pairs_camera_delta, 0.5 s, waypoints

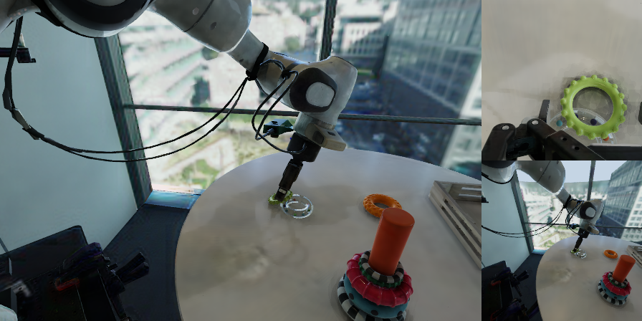R 108 87 701, -34 87 36, 33 -25 91, 88. Camera 436, -1 -88 -47

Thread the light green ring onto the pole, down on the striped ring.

position x=-6 y=+10 z=+6 rotation rx=+0.6 ry=-0.7 rz=+0.2 grip=-1
